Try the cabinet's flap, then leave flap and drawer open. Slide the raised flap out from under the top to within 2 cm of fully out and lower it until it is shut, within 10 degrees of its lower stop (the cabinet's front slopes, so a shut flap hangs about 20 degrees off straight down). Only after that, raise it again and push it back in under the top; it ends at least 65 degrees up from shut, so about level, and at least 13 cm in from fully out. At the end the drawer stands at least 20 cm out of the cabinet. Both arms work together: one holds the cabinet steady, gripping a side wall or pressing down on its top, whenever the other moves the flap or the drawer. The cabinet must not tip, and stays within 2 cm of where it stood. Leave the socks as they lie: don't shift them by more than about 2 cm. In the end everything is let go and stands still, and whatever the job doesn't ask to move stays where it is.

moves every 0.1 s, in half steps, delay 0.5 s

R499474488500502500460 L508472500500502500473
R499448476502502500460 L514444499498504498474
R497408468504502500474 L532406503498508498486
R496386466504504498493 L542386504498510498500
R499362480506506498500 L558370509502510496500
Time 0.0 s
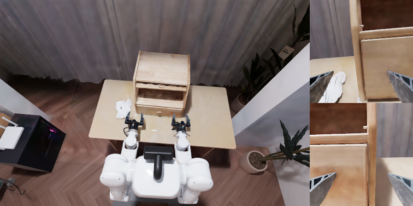C561 R556802390502508600600504498086e552781246 L466801393508509599599508492087e453781251

R502358492506506500500 L569368515502510496500
R507352512508504500500 L583374518500512496500
R509352528508504498500 L587378522500512496500
R514354547510506498500 L595388526500512496500
R515360561510506500500 L599394530500512496500
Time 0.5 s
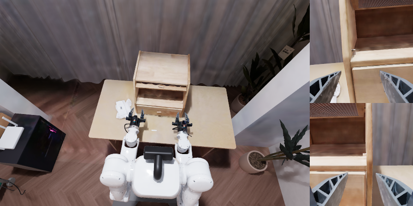C561 R556780383505508600600502495046e551780243 L474780394514513598599506486061e455781254

R515380569508504500500 L596412534498510496500
R519398573508504498500 L592426536498508496500
R515432565504504498500 L571450531498508498500
R508466536e498492552 L537478514e510492536
R507480530 L527488515
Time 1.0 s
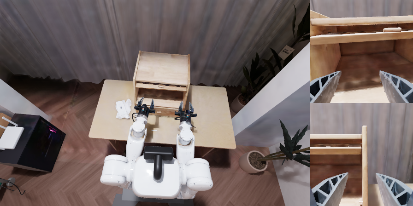C561 R559746392510504599600501490046e549783259 L497752400524515596597502476061e463783271

R505488520 L519492511
R502492508 L510494504
hold
hold
hold
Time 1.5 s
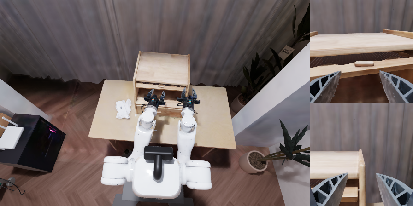C561 R562731405512501599599500488046e549783282 L511741406528516594596500471061e472780287

R506504536494498500500 L505502522496500500500
R509504568486496503500 L508506544492498502500
R511498560490500500488 L510506544
R508494538498500500488 L510508536
R505500518500500500460 L505506522500500498491
R504498506500500500465 L502504510500500498491
R502498502500500500480 L500504502e486502505
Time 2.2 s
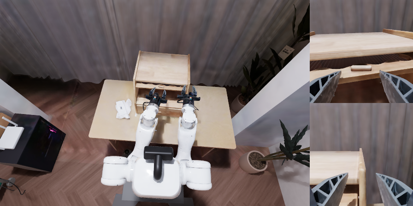C561 R562731412510506599599500490046e550781288 L513741411528519594596500471061e474779291

R502498500500500500488 L500504502e482502507
R502498500500500498488 L500504500500500502460
R502498500502500498488 L500504500500500500460
Re494500500 L500504500500500500460
Re492500500 L500504500500500500460
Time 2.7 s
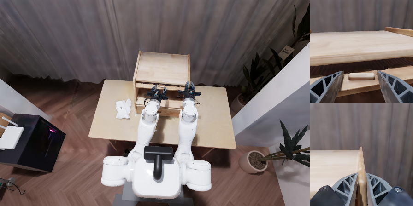C561 R563730417510507599599500490013e550778295 L515742416528519594596499472052e475777295

L500504500500500500460
L499504484
L496502466
L493500432
L490500408
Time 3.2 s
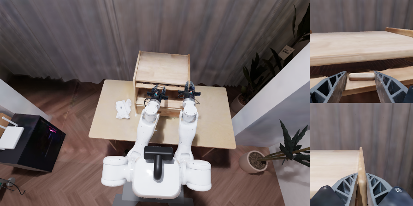C561 R563730417510507599599500490013e550778295 L515742416528519594596500472041e473777295

L489498398
Re494498502 L493500440e478512463
L493500440
Re496498502 L494502458e483506475
L494500450
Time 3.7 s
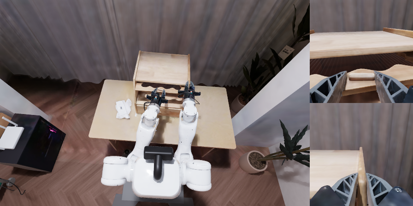C561 R563730417510507599599500490013e550778295 L514741404528518594596500472041e472780288

Re496498502 L494502466e485504483
L494500454
L494512458502500502490
L494522466506500502490
L495538482512500501490
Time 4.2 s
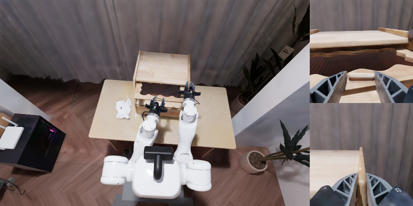C561 R563730417510507599599500490013e549778295 L512741389528518594596500472041e467783277

L496550490516500501490
L498564502518498503490
L498568510518498503490
L499570518518498505490
L499568522518496503490
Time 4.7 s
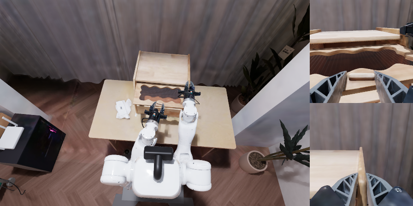C561 R563730417510507599599500490013e549778295 L512744380528513595596501471041e459783267

L501568526518496503490e494500502
L501566530518496503490
Re486498503 L502560536518496503490
Re484498503 L502554540518496501490
L502550544518496501490
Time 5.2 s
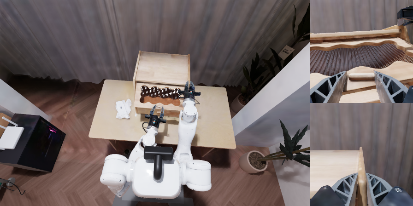C561 R563730417510507599599500490013e549778295 L512758383527494596596508473041e449783260

L502546548520496501490
L504540548518496501490
L504534546516496501490
L502524538512498499490
L501518532508498500490
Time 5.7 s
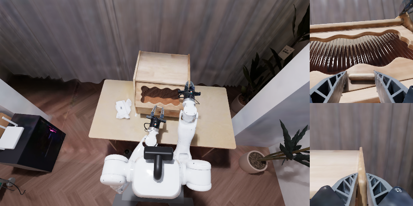C561 R563730417510507599599500490013e547778295 L513771391525476594597513478041e450783267

L501510518
L498506506
hold
hold
hold
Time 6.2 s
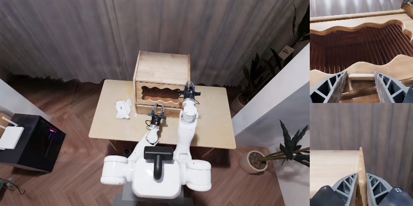C561 R563730417510507599599500490013e547778295 L514778401523462590597516482041e455784278

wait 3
L498500494
L497498488496500500490
L495492476490502500490
L495486468486502501490
L494478462484502501490
L494474460484502501490
L494470460484502499490
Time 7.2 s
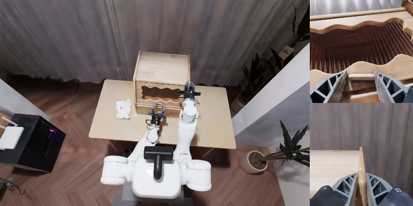C561 R563730417510507599599500490013e547778295 L514778401522463590597516482041e455783277

L494466462484502499490
L494462464484502499490
L494460466484502499490
L495458468484502499490
L495456472484502499490
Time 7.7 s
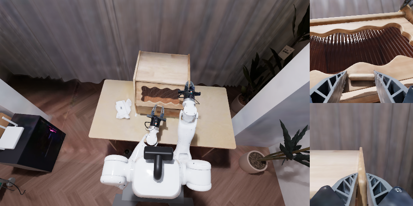C561 R563730417510507599599500490013e547778295 L513773392525477594597514478042e451784268

L495452474484502499490
L495450476486500499490
L495448480486500497490
L495446484486500497490
L495442488486500497490
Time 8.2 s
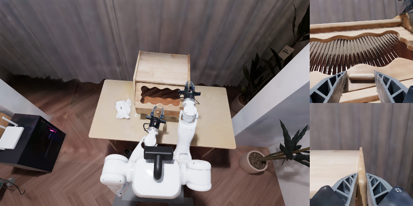C561 R563730417510507599599500490013e547778295 L512764385527493596596510474041e449783260

L496440490486500497490
L496434494488500497490
Re496498502 L498448496e527502527
L498444500498500494490
Re498498502 L498460500e519500529
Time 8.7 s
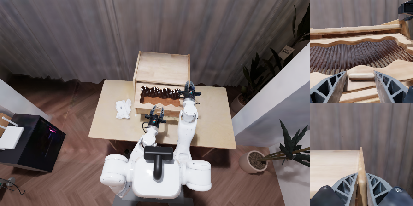C561 R563730417510507599599500490013e547778295 L512754380527509596596505472041e453783260

L498452506500500494490
Re500498502 L498468504e511500528
L498458508502498496490
Re500498502 L498468506e515498517
L501472528
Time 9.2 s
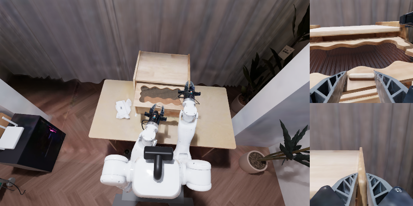C561 R563730417510507599599500490013e547778295 L511746379528519594596501471041e461783267

Re500500502 L499482526e511498524
L502480534
L505482566
L506486596
L509490602
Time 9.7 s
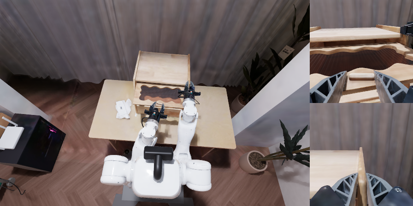C561 R563730417510507599599500490013e547778295 L512742382528521594596500472041e465783274

L508494598
L508496582
L505498568
L504500544
L503500528
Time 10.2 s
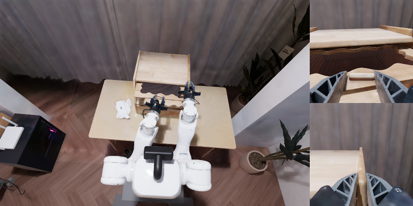C561 R563730417510507599599500490013e547778295 L513742400528521594596500472041e469781285

L503500514
L500500504e492498508
Le492500504
hold
hold
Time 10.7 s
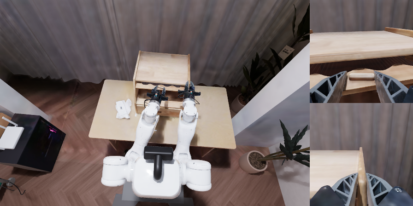C561 R563730417510507599599500490013e547778295 L515742415527519594596500472041e470778296

hold
L500498500500500500517
L500496500500500500517
L500492494500500500515
L498484490
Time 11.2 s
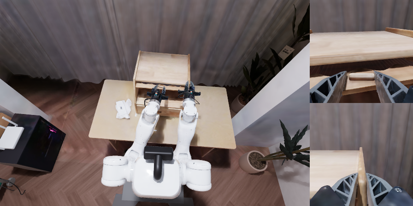C561 R563730417510507599599500490013e547778295 L515742415527519594596500472041e470777298

L491480468
L484480449
L483494431510506510500
L484510421519512519500
L485542427525516531500
L483560435530520539500
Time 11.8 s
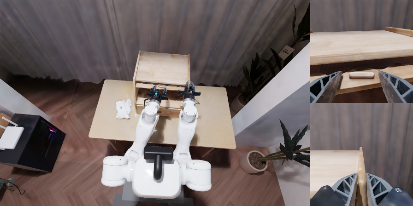C561 R563730417510507599599500490013e547778295 L514741412528520594596500472058e466778295

L484584449530522543472e345482443
L486590461532522543472e364468456
L487600475530522545484
L487606483528522543500
L492606492530520543500
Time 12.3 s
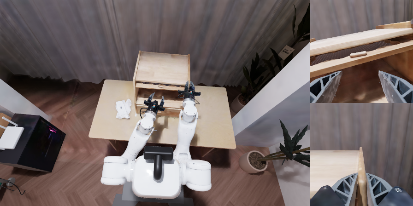C561 R563730417510507599599500490013e547778295 L509749395535511593590525464058e447781283

L494608496530520543500
L498606502530522543500
L498606508530520543500
L502598510526518539500
L507588512524518535500
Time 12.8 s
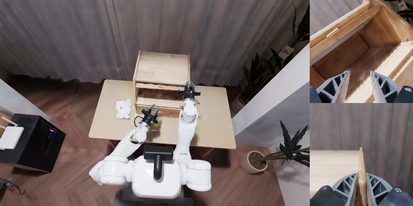C561 R563730417510507599599500490013e547778295 L506773389551501586563568462030e420774276

L509564512519514527500
L511550512515510519500
L510522506508506510500
L504504502
L504494500
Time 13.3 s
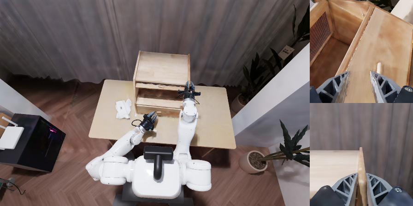C561 R563730417510507599599500490013e547778295 L507799390565502576526593475030e416771282

L504492500
L504492500
L504494500
L502496502
hold
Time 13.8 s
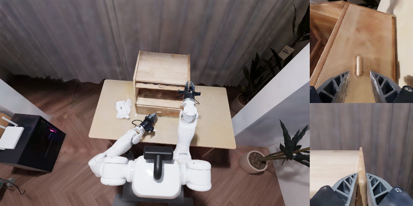C561 R563730417510507599599500490013e547778295 L507806391568504573516597480030e418772287

hold
hold
hold
L512498509
L525498521
L525498523500500500492
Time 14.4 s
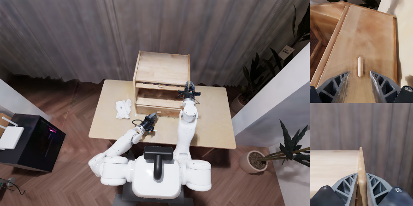C561 R563730417510507599599500490013e547778295 L508805391568503573516597481030e419772287

L517502519500500500492
L511504512500500500495
L506504506
L502502502498500500478
L500500502500500500478
L500500500500500500491
L500502500500500500492
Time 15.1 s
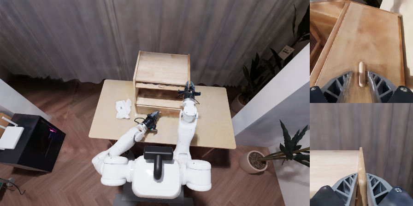C561 R563730417510507599599500490013e547778295 L513805396569502573517597481022e422773290

L500502500500500500492
L499502486
L497502470
L493502442
L493502424
L490502410
L490502402
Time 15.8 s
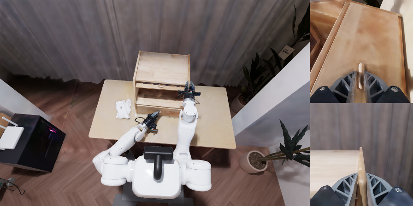C561 R563730417510507599599500490013e547778295 L513805395568502573517597481009e422773289

L489500398
L487502398
L487502398
L487502398
L488502408e476474447
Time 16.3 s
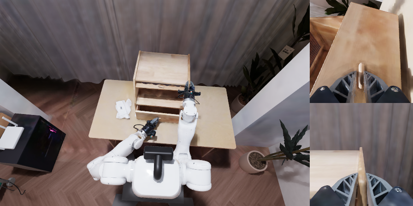C561 R563730417510507599599500490013e547778295 L511805377569502573517597481009e415770279

L488502416e482476451
L491502438
L494502456
L495502480
L498502492
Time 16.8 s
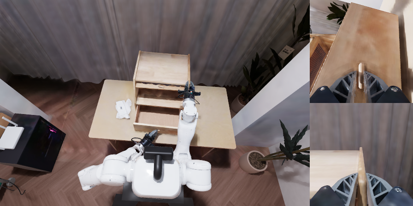C561 R563730417510507599599500490013e547778295 L508805351569502573517597481009e407765267

hold
hold
hold
hold
hold
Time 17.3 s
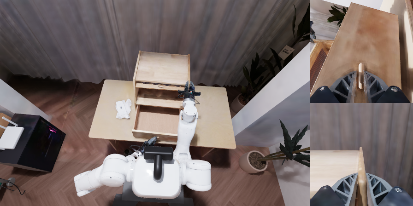C561 R563730417510507599599500490013e546778295 L507805342569502573517597481009e405762261

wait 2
R500500500500502500538 L498500500498498502532
R500500500500502500538 L498500500498498502532
R494502500498498502529 L500498500500500498523
R494502500498498502509 L502496502502500498505
hold
R496502500 L500496502
hold
R497500488 L494498494
R495496478 L485498489
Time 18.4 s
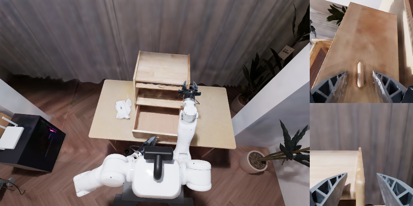C561 R564730417511507599599500489050e546778295 L507805341568503573517597480039e404761260

R492490446 L473500469
R490488418 L462500458
R494492446 L477504471
R495498484 L494502490
hold
hold
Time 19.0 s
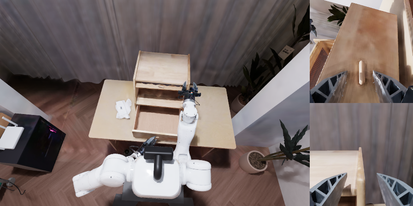C561 R563729412511507599599500489050e546779293 L504804339568502573517597482040e403760260

hold
hold
hold
hold
hold
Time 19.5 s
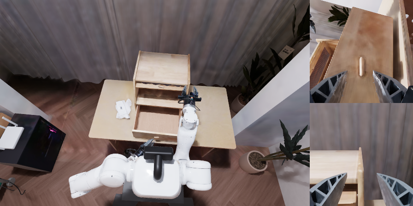C561 R562728405511507599599500489050e545781288 L501805336568502573517597481040e400756258

hold
hold
hold
hold
hold
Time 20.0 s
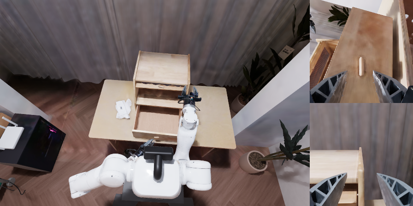C561 R562728405511507599599500489050e545781288 L501805335568502573517597481040e400756258

hold
hold
hold
hold
hold
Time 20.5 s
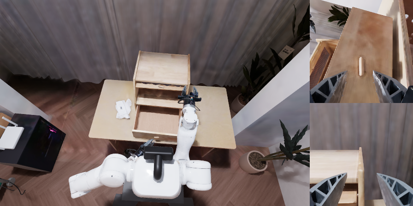C561 R562728405511507599599500489050e545781288 L501805335568503573517597481040e400756258

done
